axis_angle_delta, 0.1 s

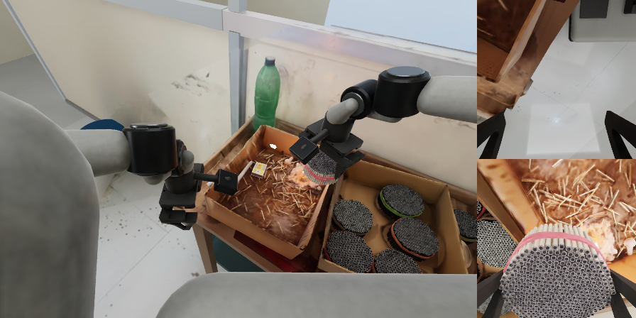R 446 -138 159, -1 -1 -100, 83 56 -1, 86. L 345 173 120, -1 -1 -100, -100 0 1, 89. Base. Camera 64 60 572, 69 1 -72, 1 -100 0

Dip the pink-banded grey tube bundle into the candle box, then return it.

right position: -0.4 -3.8 0.2; rotation: 0.38 -0.15 0.91 0.8; gripper: 4.4
left position: 0.0 0.0 0.0
base: 0.0 0.0 0.0
